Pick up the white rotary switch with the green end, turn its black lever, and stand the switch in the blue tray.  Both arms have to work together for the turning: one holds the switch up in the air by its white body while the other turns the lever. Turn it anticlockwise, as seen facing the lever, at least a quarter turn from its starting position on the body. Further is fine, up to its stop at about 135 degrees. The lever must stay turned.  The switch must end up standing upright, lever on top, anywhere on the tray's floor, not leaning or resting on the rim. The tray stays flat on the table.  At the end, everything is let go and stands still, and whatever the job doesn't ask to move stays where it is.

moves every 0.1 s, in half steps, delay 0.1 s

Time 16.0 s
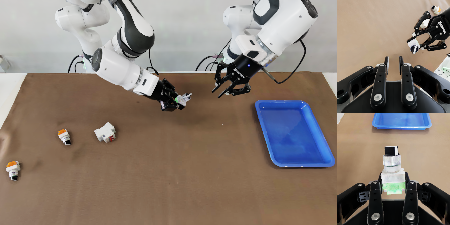C554 R519670385577564507507502400038e416583479 L543649380448585492427460556025e600576503

R536522468500498486490 L461516507492518517500
R533520471500498486490 L459520505491520519500
R525522474501498490490 L466520501493514516500
R516526477 L470520497495508511500
R511528480 L474516495496504507500
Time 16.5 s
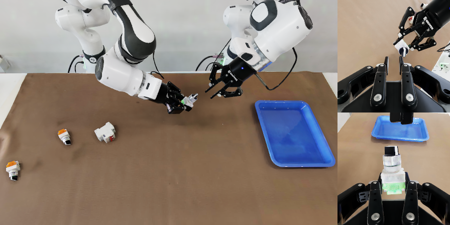C554 R524669383582557507509499400038e418585475 L538652382441580495436457564025e600576502

R509530481 L474514495497502506500
R508530483 L474514495497502506500
R507528484 L474514495497500506500
R505522486 L474516495497500506500
R504520487 L479512496497500506500
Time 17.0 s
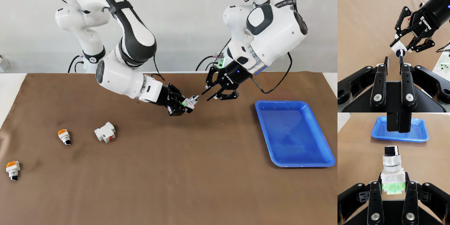C554 R525671382582557508509500400038e418586473 L536654381440580495437457565025e600577500

R503516489 L483508498497500506500
R503514491 L487504496
R501512493 L489502497
R501512496 L489500497
R501512496 L489502497
R501512496 L489502497
R500512494 L489502497
R500512494 L489500497
R500510494 L489500497
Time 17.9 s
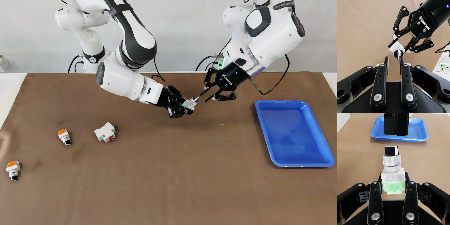C554 R525672381582557508509500400038e418587472 L535655381440580495437456565025e599577500

R501510496 L491502497
R501508496 L491502497
R501508496 L491502497
R501506496 L491500497
R501506496 L491500497
R501506496 L493502499
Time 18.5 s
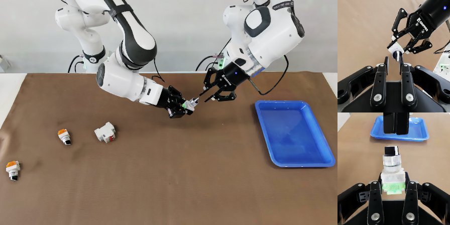C554 R525672381582557508509501400038e418587472 L534655381439579495438456565025e599577500

R501504496 L496502499
R500502497 L496502499
L496502499
L496500499
hold
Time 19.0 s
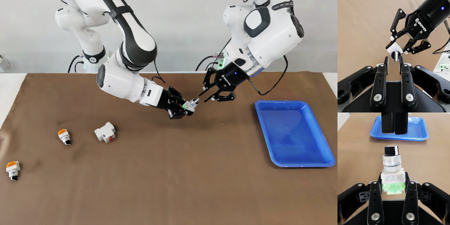C554 R525673381582557508509501400038e419587471 L534655381439579495438456565025e599577500

hold
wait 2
L492508503497498500500
L485514505494496497500
L485514508494498497500
L483512509
